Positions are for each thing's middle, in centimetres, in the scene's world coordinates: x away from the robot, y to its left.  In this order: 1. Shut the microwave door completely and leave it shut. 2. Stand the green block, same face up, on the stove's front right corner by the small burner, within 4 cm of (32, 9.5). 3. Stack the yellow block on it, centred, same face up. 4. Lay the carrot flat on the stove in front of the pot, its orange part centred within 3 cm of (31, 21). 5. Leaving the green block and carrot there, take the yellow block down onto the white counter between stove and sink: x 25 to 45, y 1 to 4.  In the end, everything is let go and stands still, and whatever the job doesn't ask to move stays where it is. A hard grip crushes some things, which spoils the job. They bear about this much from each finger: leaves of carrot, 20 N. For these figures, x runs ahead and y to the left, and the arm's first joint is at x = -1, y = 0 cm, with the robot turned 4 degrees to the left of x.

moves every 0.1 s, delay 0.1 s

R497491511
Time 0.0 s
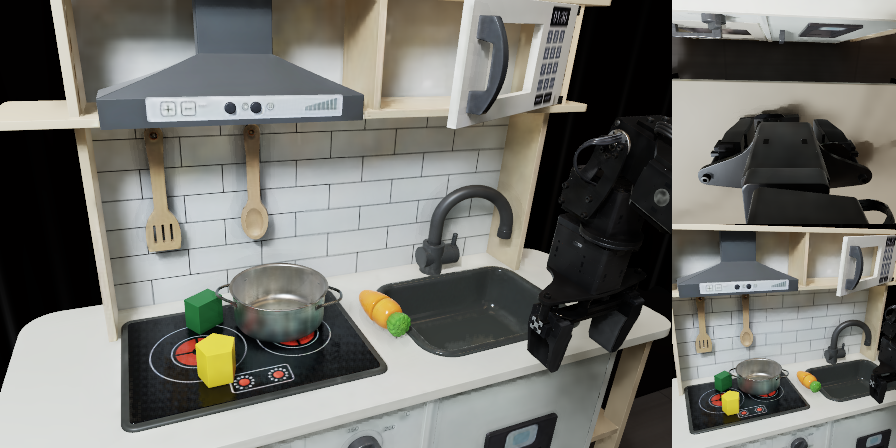C522 R547560332500600509408504460052

R491483522501500502500
R491475534504501503500
R493472541506501503500
R501470546510503504500
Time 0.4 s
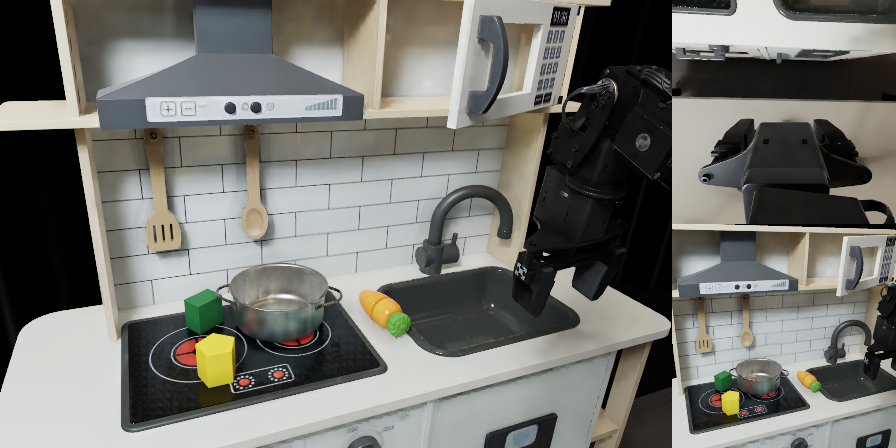C522 R544549344498598518408506460052

R508470548513504506500
R510472544515505508500
R510475541516505509500
R509478536517504509500
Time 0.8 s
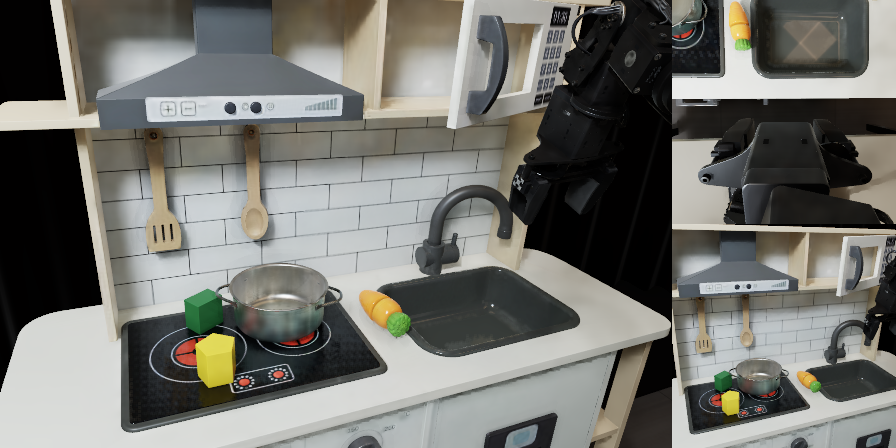C522 R548537360492592537407506465052

R509479533517505508500
R507481530517505508500
R505482529518504509500
R504483527518503509500
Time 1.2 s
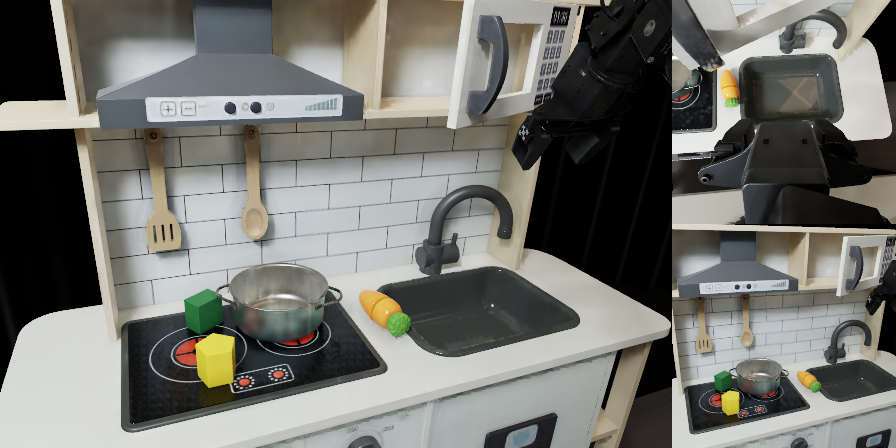C522 R550530371487581557405506470052

R504484526518503509500
R498487525516503508500
R493490523515504508500
R483495523509501506500
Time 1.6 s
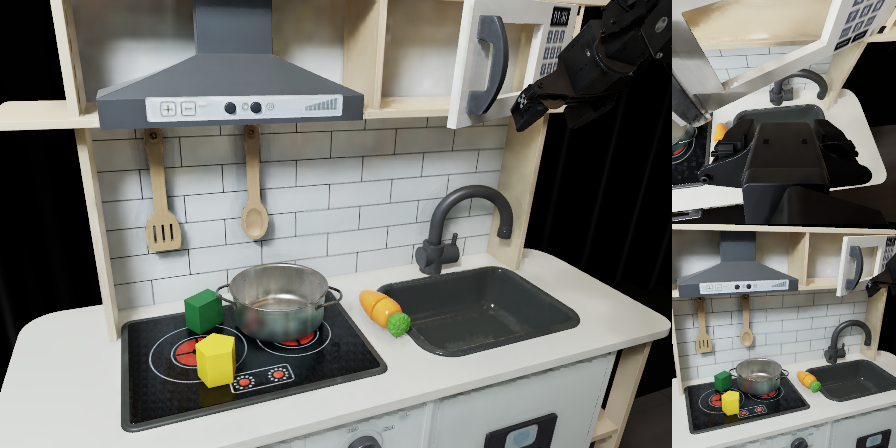C522 R552522382485559579403505478052

R476501523501499503500
R472503526
R473501527
R474502528
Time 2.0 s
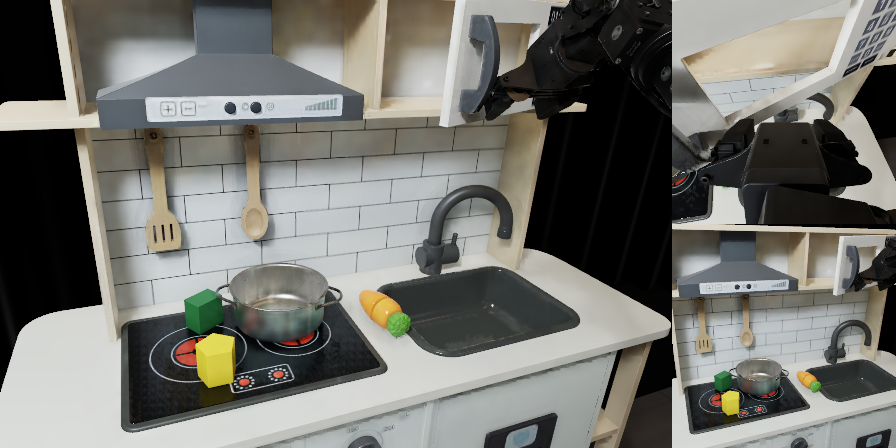C522 R544522391483559579403502477052

R475503530
R478503530
R480503531
R485504525
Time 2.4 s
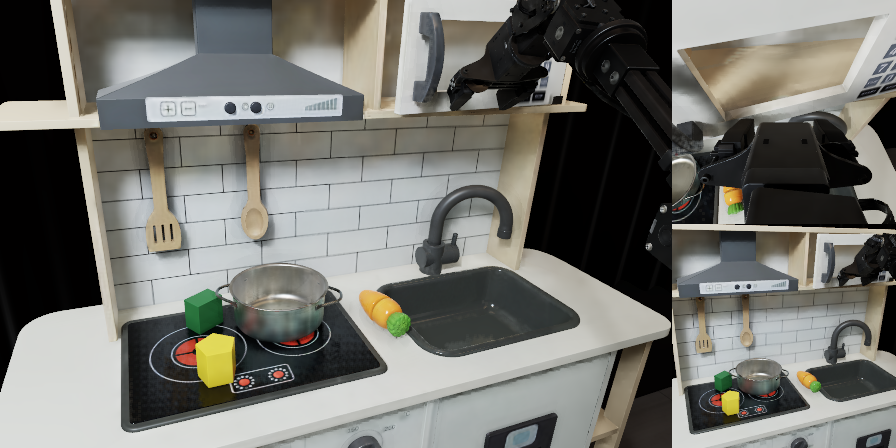C522 R538521402482558580403502477052

R488505519
R492504511
R494503505
R496505495
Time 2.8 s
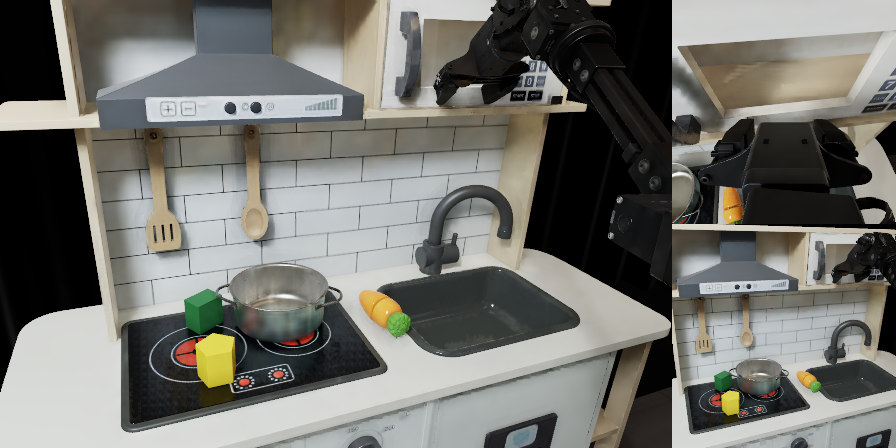C522 R536521405482558580403502476052

R497507490500501502500
R497503489
R496500490
R495500491502499502500
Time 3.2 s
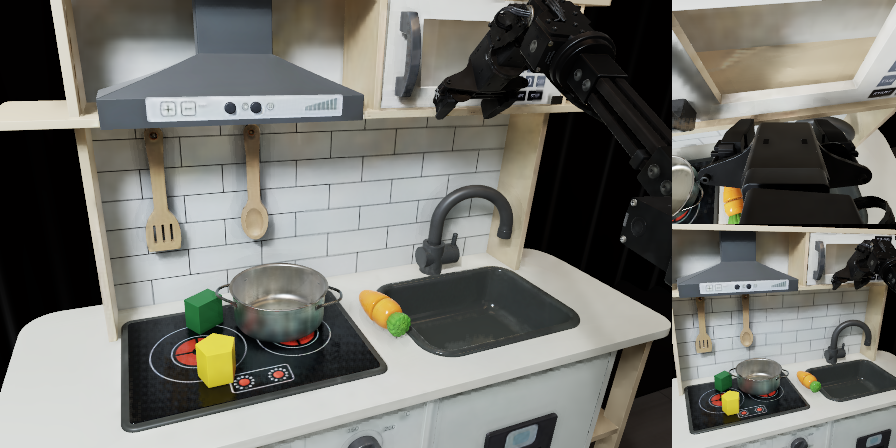C522 R536525403483560578403502477052

R495501492
R495501493
R495500496
R495500496
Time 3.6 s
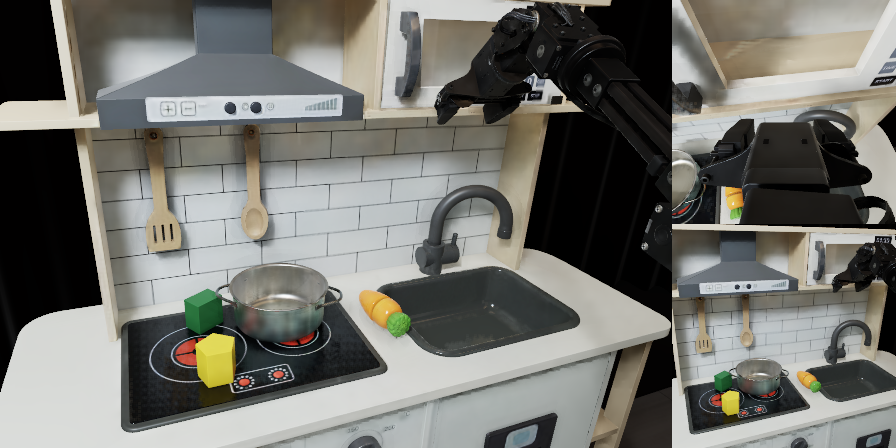C522 R536526400482559579403502477052

R494502495
R494503496
R494500498
R496499499
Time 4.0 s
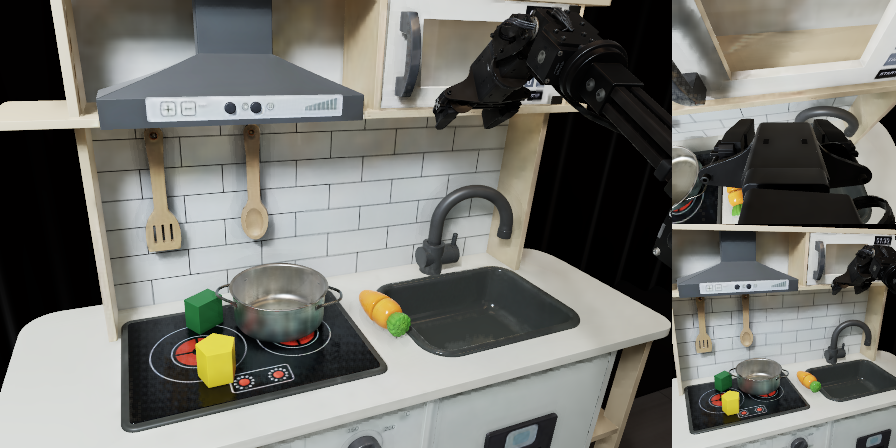C522 R536527399482559579403502477052

R496499500
R496498500
R496498500
R496498500
R497499500
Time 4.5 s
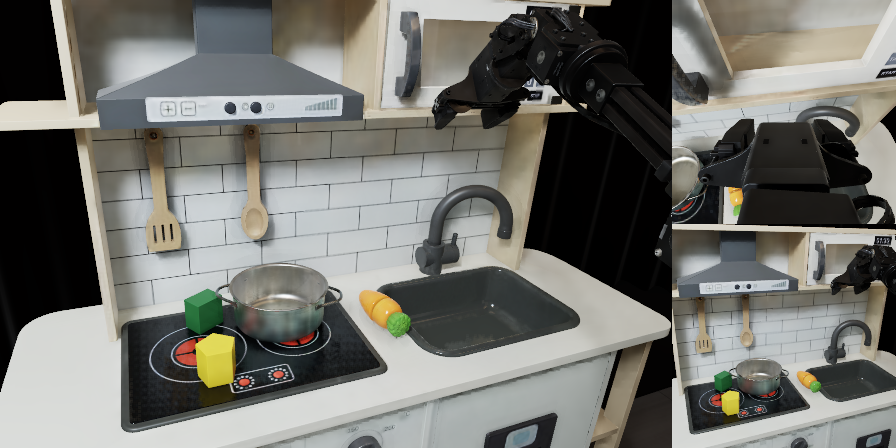C522 R535527399482559579403501477052

R498500500
hold
hold
R493511494
R486521487
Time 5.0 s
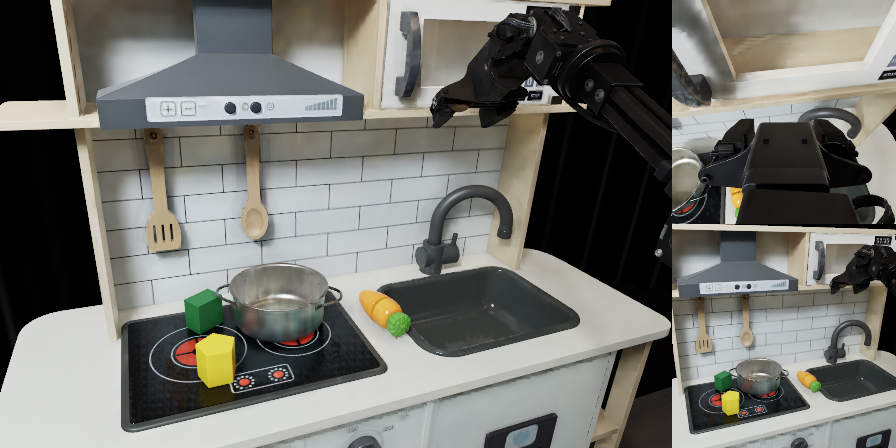C522 R534529399482558579403500477052

R479524484499498499500
R475520484500497498500
R474521485499497499500
R481514490499497499500
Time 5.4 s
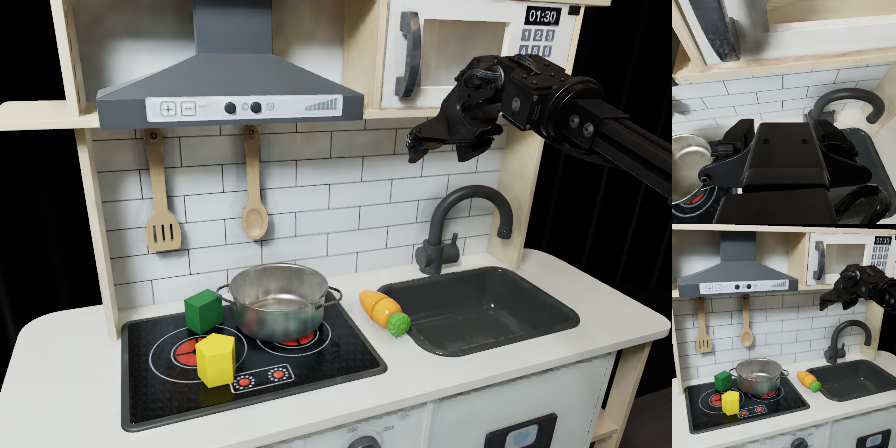C522 R525539393481560578403501476052

R481513491499497498500
R476517490499497498500
R471522488497495498500
R480514491498496499500
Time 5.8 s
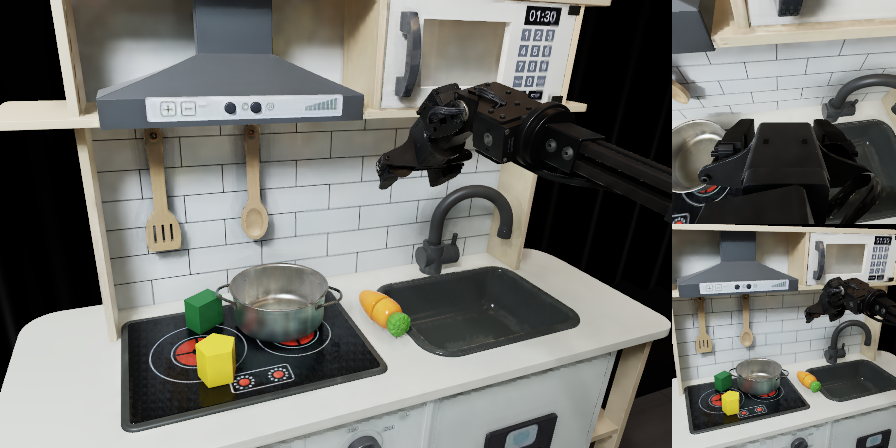C522 R517545389480562576404502473052

R480513492498496498500
R475518492497495497500
R469522490496494496500
R479515493497496497500
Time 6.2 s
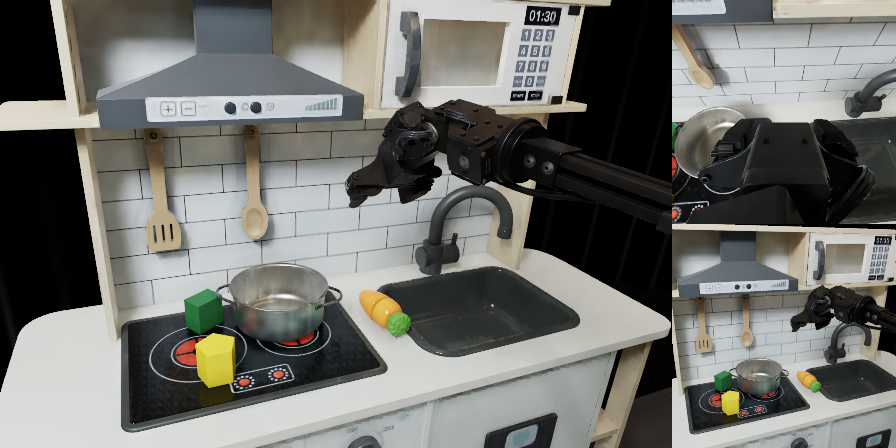C522 R508549385477563574405502468052

R478516493496495497500
R474519493495494496500
R469522491494493495500
R479516494495495496500
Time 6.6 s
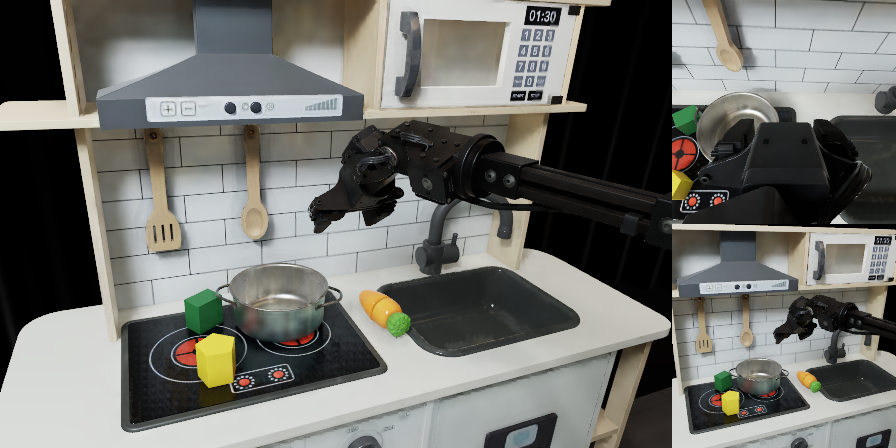C522 R500555383473567569408504461052

R478512495496494496500
R472514494494493496500
R466519491492492495500
R478516494494494496500
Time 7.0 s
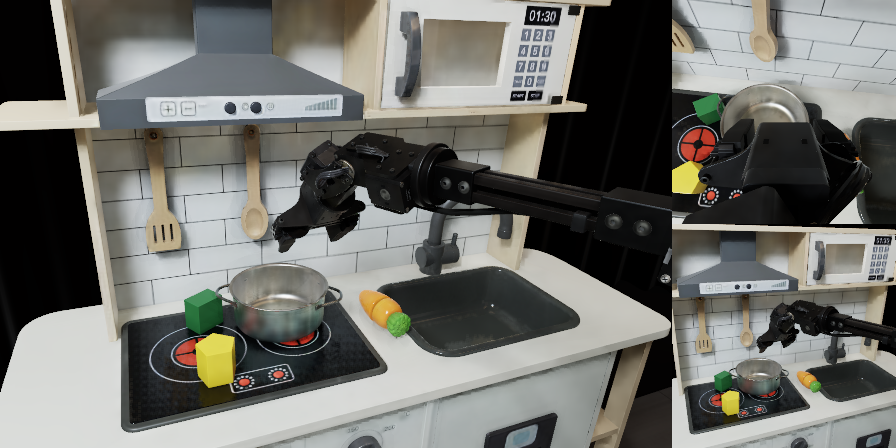C522 R488561380471573562412506452052

R477513494494493496500
R470513493492492495500
R467515493491491495500
R466517493490490494500
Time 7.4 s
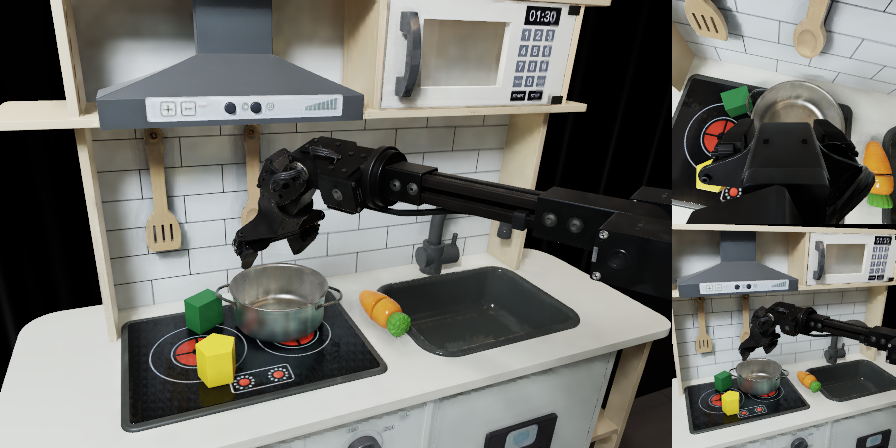C522 R479564379470578554417506444052

R464515495490489493500
R472513496492491495500
R473515497492491495500
R473514499491490494500
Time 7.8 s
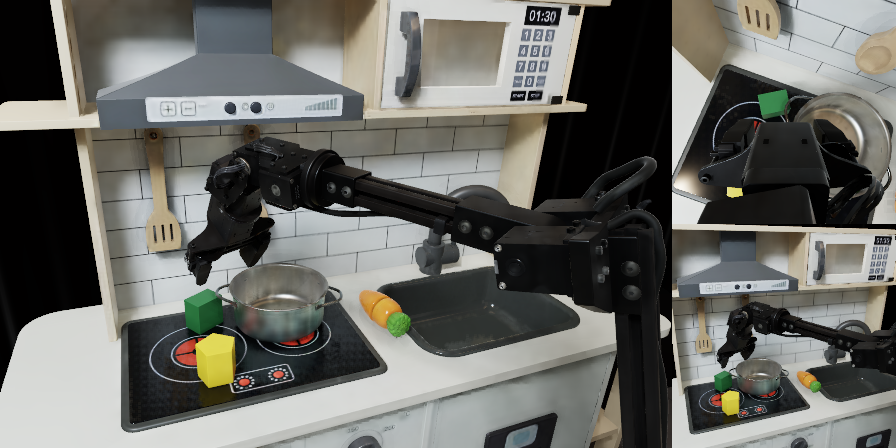C522 R467568377469586542426506433052

R479513499493493496500
R486516504493494496500
R489513508493493496500
R492512510494494497500
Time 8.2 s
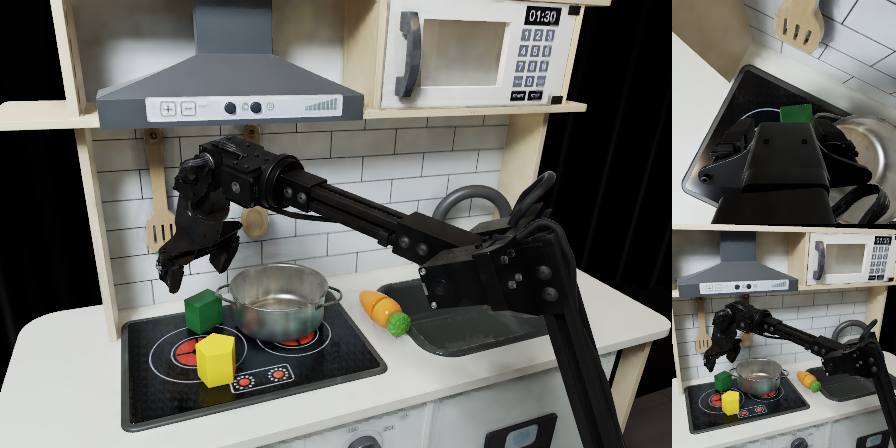C522 R458571378470591530435504424052

R498513510495496497500
R502510511495497497500
R505507512496498498500
R505508512496498498500
